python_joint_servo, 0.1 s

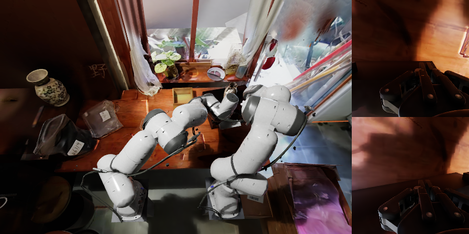R joints -26 19 -4 -127 26 129 -61, 449 -456 69, -5 40 -91, -17 90 40, 11. L joints -57 45 3 -84 1 129 -68, 422 -301 67, 4 3 -100, -19 98 3, 10. Camera -198 0 1203, 52 0 -85, -2 -100 -1
right.servo_j([-0.445, 0.336, -0.064, -2.223, 0.460, 2.250, -1.056])
right.gripper.move(0.011)
left.servo_j([-0.991, 0.782, 0.044, -1.469, 0.025, 2.246, -1.185])
left.gripper.move(0.010)

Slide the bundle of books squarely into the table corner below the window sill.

right.servo_j([-0.440, 0.339, -0.052, -2.218, 0.481, 2.284, -1.053])
right.gripper.move(0.010)
left.servo_j([-0.975, 0.776, 0.047, -1.486, 0.030, 2.295, -1.162])
